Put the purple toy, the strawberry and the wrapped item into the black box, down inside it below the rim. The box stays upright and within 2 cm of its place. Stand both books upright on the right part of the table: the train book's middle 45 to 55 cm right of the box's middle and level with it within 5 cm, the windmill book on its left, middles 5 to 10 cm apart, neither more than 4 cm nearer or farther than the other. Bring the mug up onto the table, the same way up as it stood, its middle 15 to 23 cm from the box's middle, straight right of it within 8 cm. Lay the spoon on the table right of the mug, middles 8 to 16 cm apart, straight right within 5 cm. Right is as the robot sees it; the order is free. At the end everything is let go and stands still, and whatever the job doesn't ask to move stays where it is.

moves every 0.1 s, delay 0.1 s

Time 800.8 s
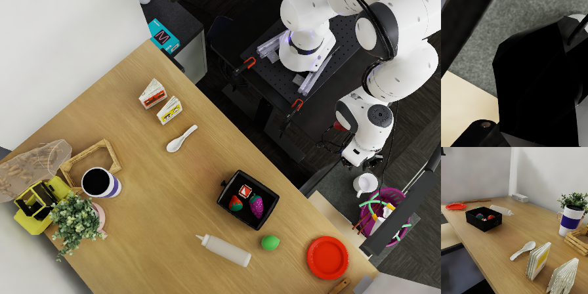C578 R625832301514595473598484493044e600675356

R528565476500497500500
R526558479
R522553482499498500500
R514545486
R509538489
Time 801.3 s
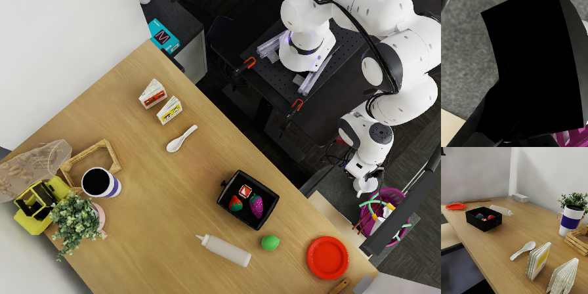C578 R633848294515595473599484496044e607690346

R505530492
R503524494
R501518497
R500514499
R499511500500500500460
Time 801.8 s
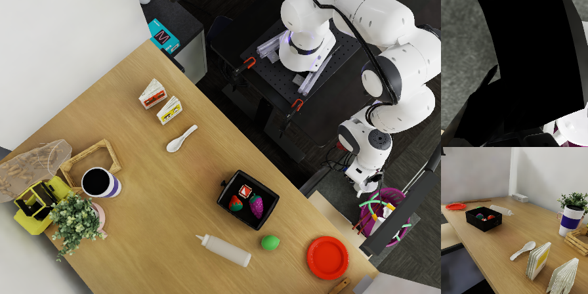C578 R635855292515595473599484497044e610698343

R499510501501500501460
R499509502501500501460
R499508502501500501469
R500507502501500500478
R499504501500500500487
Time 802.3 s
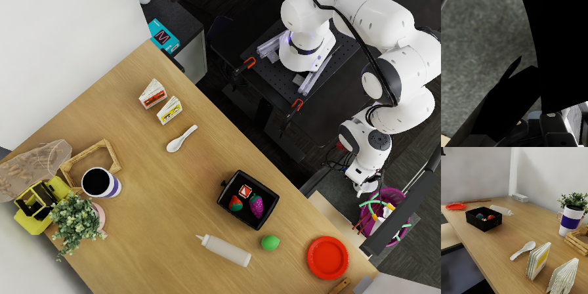C578 R635857292514595473599484496010e610699343

R499502500500500500494
R499502500500500500494
R499502500500500500494
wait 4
R495490502
R491479504500501500494
R479463506500504500494
